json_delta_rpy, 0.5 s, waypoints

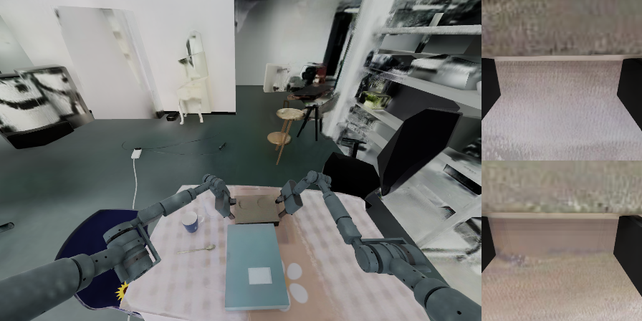R 690 -226 32, 12 33 -94, 99 1 13, 79. L 682 41 32, 14 -32 -94, -99 -4 -13, 77. Base. Camera 120 -1 827, 79 -1 -61, -1 -100 0

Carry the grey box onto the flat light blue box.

{"right": {"position": {"x": -0.7, "y": 0.4, "z": 17.9}, "rotation": {"roll": 0.8, "pitch": 0.0, "yaw": 0.2}, "grip": 0.89}, "left": {"position": {"x": 0.1, "y": -0.9, "z": 18.5}, "rotation": {"roll": -0.9, "pitch": -0.3, "yaw": -1.3}}}
